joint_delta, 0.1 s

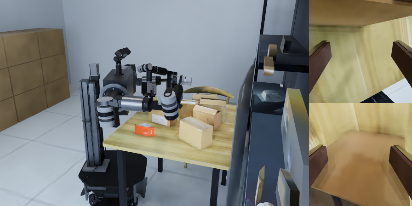R joints 4 71 18 -97 98 87 109, 482 -129 103, 4 37 -93, -48 -81 -34, 56. L joints -6 101 -25 -118 -89 89 -101, 288 1 107, 2 -44 -90, -48 -79 37, 56. Torso joints 372. Base. Head -19 45. Camera 439 -1918 828, -5 94 -34, 100 6 0

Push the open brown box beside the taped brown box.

R500500500500500500500499 L499500501502500498502499 B500500500 E501499
